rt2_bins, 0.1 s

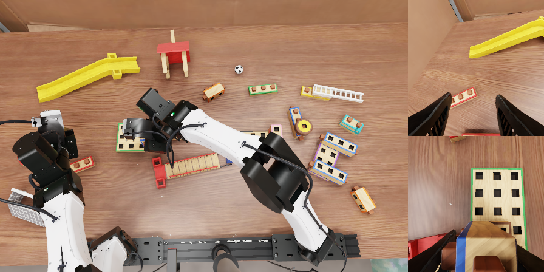R 300 193 69, 1 51 -86, 100 -1 1, 43. L 299 430 169, 74 44 -51, 29 -89 -35, 53. Camera 27 32 872, 34 0 -94, -2 -100 -1

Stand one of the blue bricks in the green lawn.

0 128 128 128 128 128 128 255 128 128 128 128 128 128 105
